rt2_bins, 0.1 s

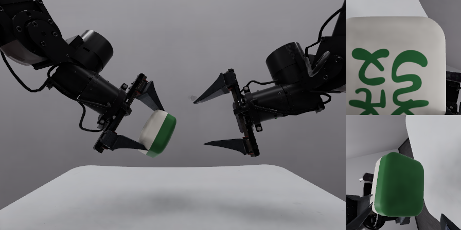R 333 -67 175, 35 89 -28, -25 -20 -95, 87. L 328 38 160, 41 -72 -56, 41 -40 82, 78. Camera -39 -6 203, 100 1 -3, 1 -100 -1

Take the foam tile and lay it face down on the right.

0 128 128 128 132 129 127 0 128 124 129 121 127 127 45
